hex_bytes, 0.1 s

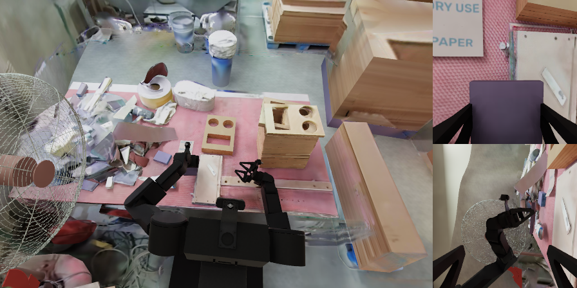R 156 1144 631, -91 -17 39, -17 98 4, 95. L -112 1199 686, 24 91 33, 97 -22 -9, 71. Camera 1282, 2 82 57, 100 -3 0

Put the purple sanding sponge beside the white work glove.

8107FA7EE7F37F47FB0B87CE79A84D89B801848647
